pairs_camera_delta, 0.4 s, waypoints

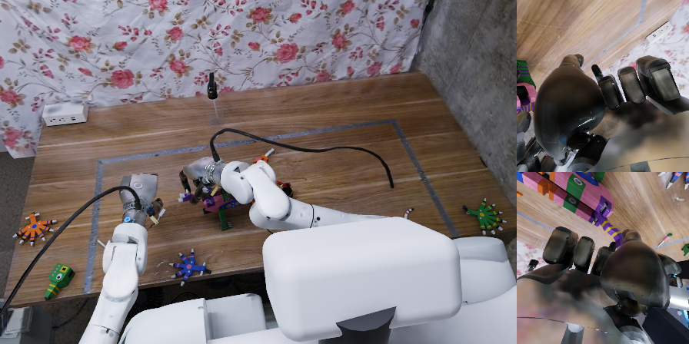R -182 63 1103, -37 67 65, 34 75 -57, 22, tips 2 -155 237, 3 -184 238, 9 -149 145, 31 -152 139, 49 -153 126. L -281 62 1145, 0 19 98, -35 -92 18, 21, tips -31 155 225, -30 185 222, -17 158 128, 3 162 122, 21 171 111. Camera 1060, 0 -62 -78

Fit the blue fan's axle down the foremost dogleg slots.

R: position x=+10 y=-17 z=-33 rotation rx=+0.0 ry=+0.1 rz=+0.0 grip=+3 thumb thumb_x=+0 thumb_y=-1 thumb_z=+0 index index_x=+0 index_y=+0 index_z=+0 | L: position x=+0 y=+0 z=+0 rotation rx=+0.0 ry=+0.0 rz=-0.1 grip=+3 thumb thumb_x=+0 thumb_y=+1 thumb_z=+0 index index_x=+0 index_y=-1 index_z=+0 ring ring_x=+0 ring_y=+0 ring_z=+0
